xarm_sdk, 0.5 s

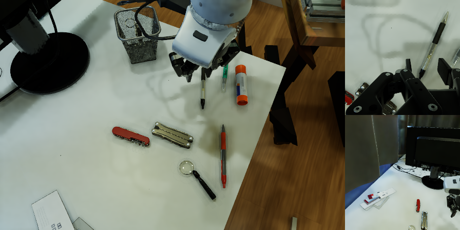R 464 -367 78, -13 -7 -99, -35 94 -2, 44. Camera 811 -398 544, -46 -4 -89, -8 100 0
arm.set_servo_cartesian([464.4, -367.5, 77.8, -178.7, -8.4, -159.7])
arm.set_gripper_position(424)

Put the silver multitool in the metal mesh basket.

arm.set_servo_cartesian([507.5, -393.9, 78.5, -175.8, 7.5, -139.5])
arm.set_gripper_position(428)
